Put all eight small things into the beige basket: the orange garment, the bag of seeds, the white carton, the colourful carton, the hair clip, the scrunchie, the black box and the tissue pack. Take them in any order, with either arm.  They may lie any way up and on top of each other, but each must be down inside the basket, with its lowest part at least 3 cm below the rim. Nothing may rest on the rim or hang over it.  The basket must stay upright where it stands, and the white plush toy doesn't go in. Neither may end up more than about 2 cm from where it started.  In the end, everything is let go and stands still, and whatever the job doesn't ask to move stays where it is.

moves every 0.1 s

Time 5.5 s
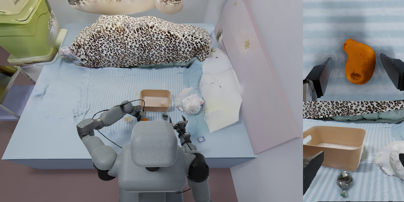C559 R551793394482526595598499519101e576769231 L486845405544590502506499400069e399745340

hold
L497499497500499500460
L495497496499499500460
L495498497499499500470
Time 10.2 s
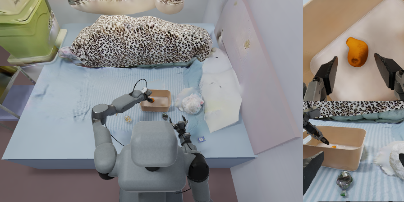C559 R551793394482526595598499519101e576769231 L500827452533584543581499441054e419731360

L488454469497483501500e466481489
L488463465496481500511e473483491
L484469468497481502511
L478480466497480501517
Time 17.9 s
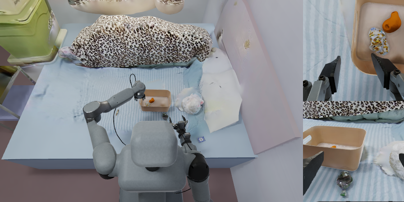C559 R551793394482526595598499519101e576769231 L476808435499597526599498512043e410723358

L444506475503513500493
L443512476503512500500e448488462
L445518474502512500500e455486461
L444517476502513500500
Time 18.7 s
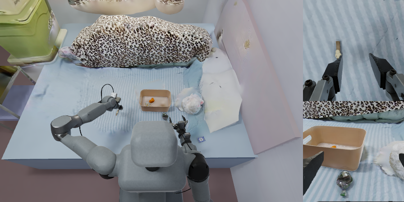C559 R551793394482526595598499519101e576769231 L431821420509594532598498478039e377714330

L466518489
L473519492
L489512496e500494501
L494504498e501492503
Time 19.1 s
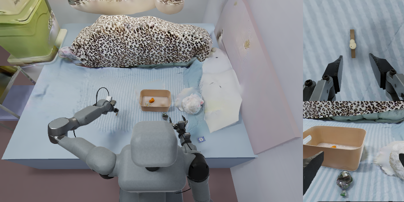C559 R551793394482526595598499519101e576769231 L422826417509594532597499477039e375713327

L499498501
L503498501
L502500500
L502499500
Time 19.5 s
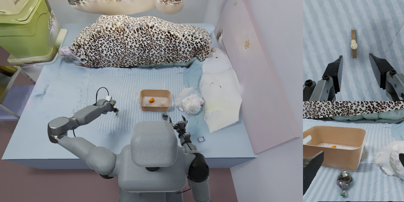C559 R551793394482526595598499519101e576769231 L422826418509594533597498477039e375712327

hold
hold
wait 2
L500511503500501500500
L500521507500503500500
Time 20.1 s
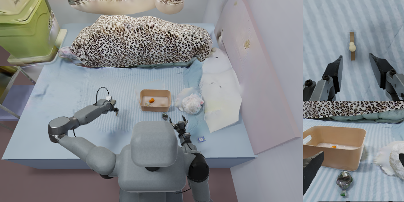C559 R551793394482526595598499519101e576769231 L423828419511594533597497476039e376712329

L499533509499503501500
L497538510e517508525
L498531508e515505522
L496523504
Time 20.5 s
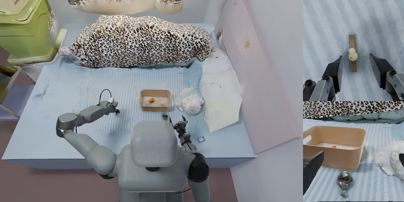C559 R551793394482526595598499519101e576769231 L424840422511594532597498474039e382716336

L497513505500500501489
L499511502500501500489
L499507501500501500464
L497505500500500501470e505493509
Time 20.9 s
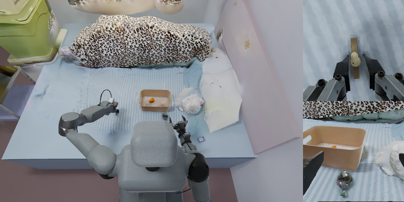C559 R551793394482526595598499519101e576769231 L424843424511594532597497474013e384717338

L498503500500500501481e505492508
L498502499500501501493
L499501499500500500493
L499501499500500500493
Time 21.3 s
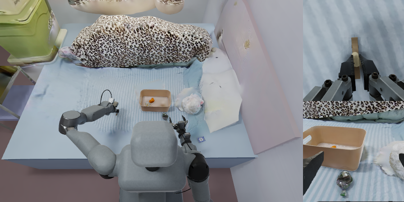C559 R551793394482526595598499519101e576769231 L424844424511594532597498474008e384714339

L499501499
L499501499
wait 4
L501489498499500501504
L503476498
L518459503501501499500
L532449508502502498500
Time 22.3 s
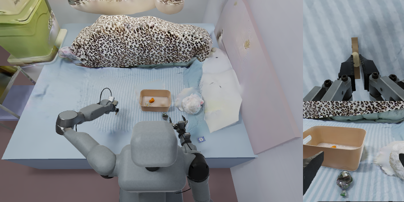C559 R551793394482526595598499519101e576769231 L426834422509595531597499474008e383710338

L549448512504505498500e503475506
L558451515505508498500e509475513
L564459515505511498500
L565464515506512498500
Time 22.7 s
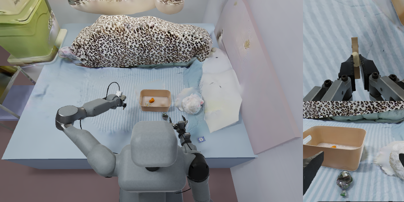C559 R551793394482526595598499519101e576769231 L447818427515592536593498464008e386703343

L566469515506512497500
L568470517506512497500
L569474520506512497500e528488527
L570477521506512497500e532489529
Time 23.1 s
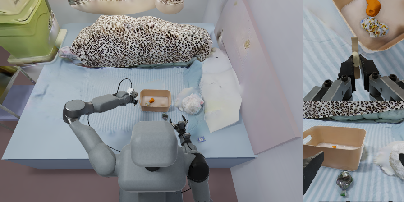C559 R551793394482526595598499519101e576769231 L474808432526589539586497448008e396700351

L566488523506511497500
L564497526506511497500
L561512528505511497500
L557523530505510496500
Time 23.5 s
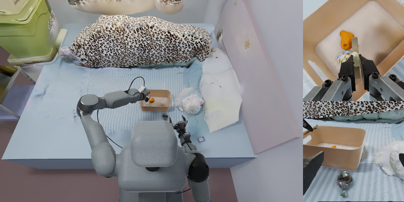C559 R551793394482526595598499519101e576769231 L499810440537584540576497435008e411704361

L544539530504508497500
L535549530503506498500
L522552526502503499500
L513549523
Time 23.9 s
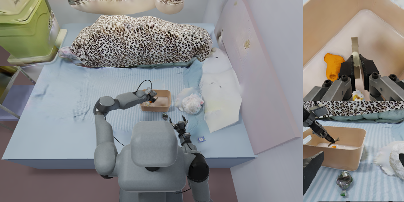C559 R551793394482526595598499519101e576769231 L514829450543581539570497428008e429718367

L505537518
L503525513
L501514510501500501515e511519497
L501509508501500500515e507516497
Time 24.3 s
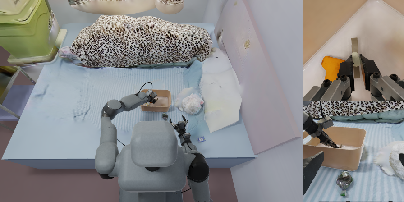C559 R551793394482526595598499519101e576769231 L514839454542582539570498428015e437727367

L503503504500499499512
L503499503
L504496502
L503496502
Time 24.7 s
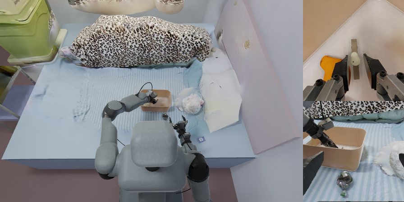C559 R551793394482526595598499519101e576769231 L515840454542581539570498429022e438729366

L503496502
L502496502
L502497502
L502498501
hold
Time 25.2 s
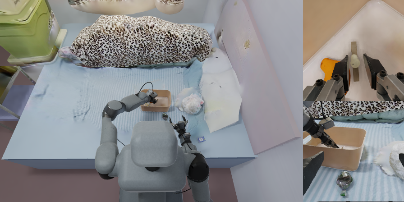C559 R551793394482526595598499519101e576769230 L515839454543581540570498429022e438728366

hold
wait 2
R494506494498500500495 L497489499
R488512488496500499495 L495478497
R481520481489500498485e514491496 L488461496
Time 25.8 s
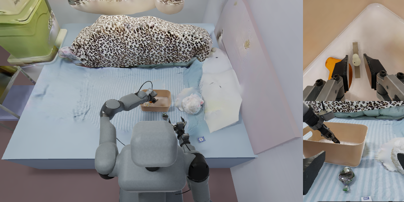C559 R549797391483532593598499519096e575768230 L513834454542582540570499429022e433724366

R479522478482500497488e519495502 L483452494
R475518477480498496482 L472448494
R476514480480499496488 L463448494e453468487
R478512483480500496486 L451457496e453473482
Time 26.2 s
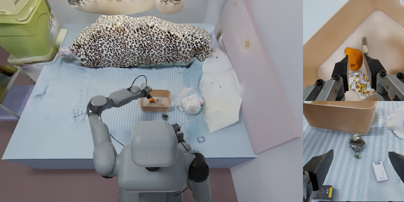C559 R541807382485559579598500518077e582769235 L500814452542582540570498429022e417711364

R478511484480500497491e605497594 L446464498
R477517479478497494494e606490621 L440474499
R478523474474497492500e576489629 L436479500
R480527472472496490500e543494623 L443485500
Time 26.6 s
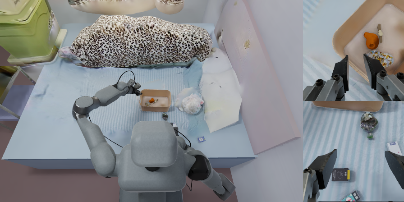C559 R532813376486577562598505517070e608769266 L477804453543581540570498429022e402703357

R483528472472497490500e514500608 L453487501
R483529475474497490500e493507587 L468491500
R482528480477498492500e495491592 L475493501
R483523492488499496500 L484496501
